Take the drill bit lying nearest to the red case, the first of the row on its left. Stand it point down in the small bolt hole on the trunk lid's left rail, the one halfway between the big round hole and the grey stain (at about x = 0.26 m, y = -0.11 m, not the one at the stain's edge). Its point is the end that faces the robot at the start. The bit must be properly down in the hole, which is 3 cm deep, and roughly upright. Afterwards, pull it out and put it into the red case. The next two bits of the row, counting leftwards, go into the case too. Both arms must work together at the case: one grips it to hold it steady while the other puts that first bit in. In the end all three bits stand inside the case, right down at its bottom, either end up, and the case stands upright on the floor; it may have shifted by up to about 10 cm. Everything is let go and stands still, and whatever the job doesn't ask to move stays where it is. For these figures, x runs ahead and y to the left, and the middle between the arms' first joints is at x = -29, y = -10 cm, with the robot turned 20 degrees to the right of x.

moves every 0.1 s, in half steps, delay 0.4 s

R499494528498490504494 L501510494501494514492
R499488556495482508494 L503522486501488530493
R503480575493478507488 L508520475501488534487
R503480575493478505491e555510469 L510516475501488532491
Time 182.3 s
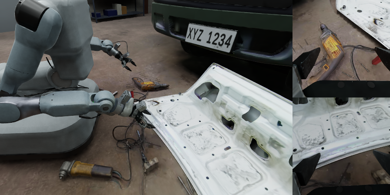C536 R511649411578560517521500402102e369592368 L476649570575560473464502407102e345576544

R503478575495476506488e563508466 L512516475501488532487
R502480570493476507492 L512516477501488532491
R501480574495478508488 L512516477501488532487
R504482571491476505492 L512518477501488532491e587330711
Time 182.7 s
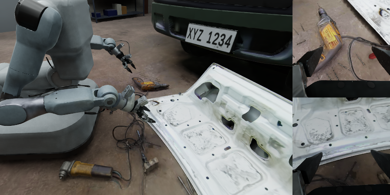C536 R510648422572566523533497405093e375593364 L475655568563575479474495404091e347576547

R501482572491474505488e662452423 L486538479504486547487e640300720
R502482570491474507492e662448445 L471554471503484555491e677328677
R504482569491476505488 L468554479505482559487e697362633
R504484569491476505491 L471548489507482559491e693404588
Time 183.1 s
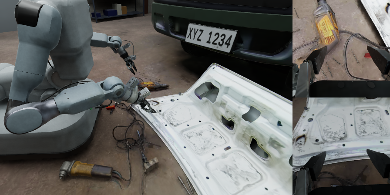C536 R509645436563571531547497412080e396590351 L480657565550585484485490402076e355571559

R502486566491476507488e643444501 L478538502509482553487e682430553
R506484563491478505492e637438513 L485532507510482549491e674444528
R508484563491478505488 L491528509509480551487e684446513
R506486567491476505491 L491528515511478555491e705440499
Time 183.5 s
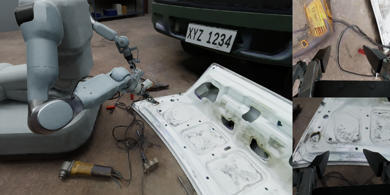C536 R508642451553576538561497421068e426581342 L479664558527595485497486401061e379548586

R506486565491478505488e614434545 L494530524512474561487e735428481
R506486565491478507492e610426550 L499532532516472566491e765418458
R511490535494486501495 L504544547522472568486e779424431
R511496507 L516552568528472565490e795426397
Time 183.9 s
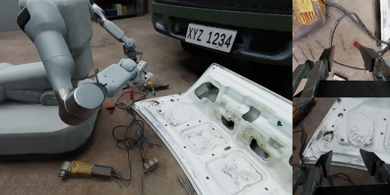C536 R508639465541581542574498432055e452571345 L477670551508599485506485401047e402543591

R500506496e520468500 L529534595534480549494e740426406
Re526458502 L544534611536486523500e670444421
R504500496 L549536597530492501500e591474448
L518540544512498495500
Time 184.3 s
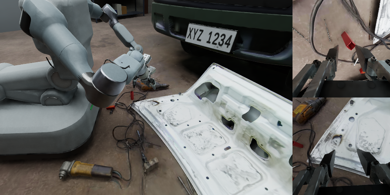C536 R508636475533584543581498442046e469560353 L472679538483596478519481404031e427542587

Re524462504 L492540503502500498500
Re531448507 L494534495502500496500
R507498495 L498526498
R502500496 L498520496
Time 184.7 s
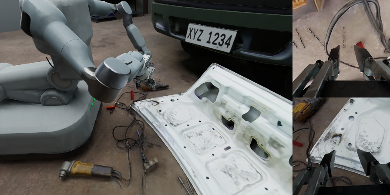C536 R508637475533584543581498442046e472555353 L477687550472596491528499404028e454537576

Re525454508 L500516498
Re529446511 L502514500
L500516500e513504487
L500516498e515504487
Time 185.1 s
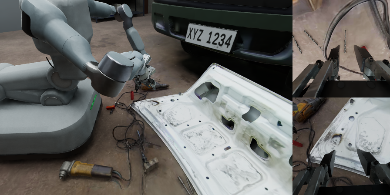C536 R508637475533584543581498442046e475551354 L476693550473596492528500404028e455540574

Re519462510 L500512504
Re519462510 L502506504
L498504502
hold
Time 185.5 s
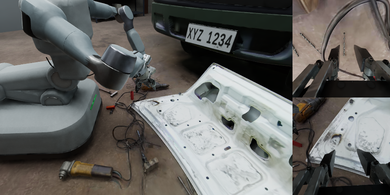C536 R508637475533584543581497442046e477546355 L476696549474596492528500404028e456542572

hold
hold
hold
hold
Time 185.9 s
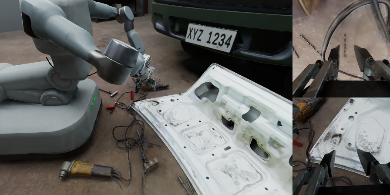C536 R508637475533584543581497442046e479543356 L477697550474596492528500404028e457543571

hold
hold
hold
L500512502500500500490
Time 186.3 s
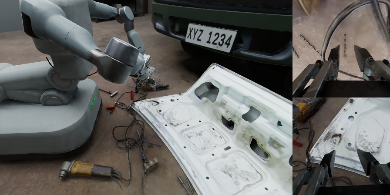C536 R508637474533584543581497442046e480542356 L477698550474596492528500404028e457543571

L498522502500500500490
L498524504500500500493
L500520504
L502514504
L502512502
L504512500
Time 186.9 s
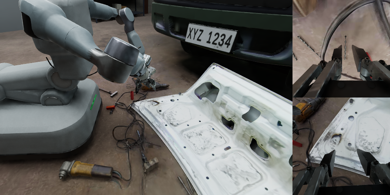C536 R508637474533584543581498442046e480542356 L476700550473596492528500404019e458545570

L502512498
L502512498
L502508500
L502506498
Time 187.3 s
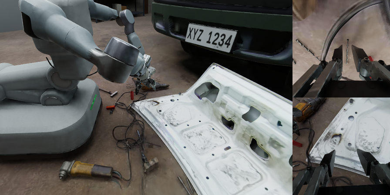C536 R508637474533584543581498442046e480542356 L476704551474596492528500404018e458547569

L502506498e509500493
L502506498e509500493
L502506498
L502506498
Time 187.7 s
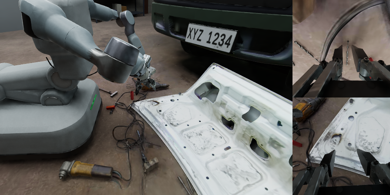C536 R508637474533584543581498442046e480542356 L476705550473596492528500404018e459548568

L502506498
L502506498
L502506498
L502506498500500498482
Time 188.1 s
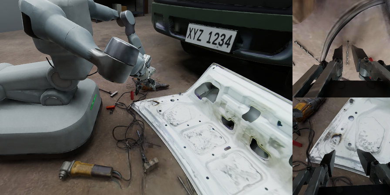C536 R508637474533584543581498442046e480542356 L476705551473596492528500404018e460548567

L502506498500500498482
L506504499500500496491
L504502500
L504502500
L504502500
L506458501501504488497
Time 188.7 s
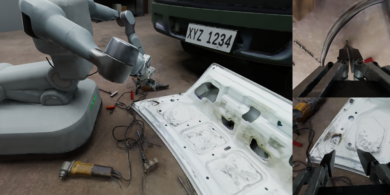C536 R508637474533584543581498442046e480542356 L476705550473596492528500404004e460548567

L506412501500508476497
L507390485495510471497
L511394469493514469497
L524412458495514467497
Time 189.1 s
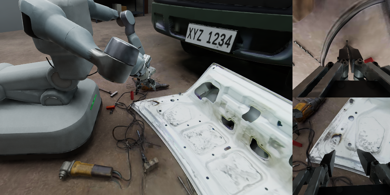C536 R508637474533584543581498442046e480542356 L476704551475597492527499404004e458546569

L532428455495514467497e428468540
L541442450495514467497e441486529
L549452450495512465497
L553454447495514465497
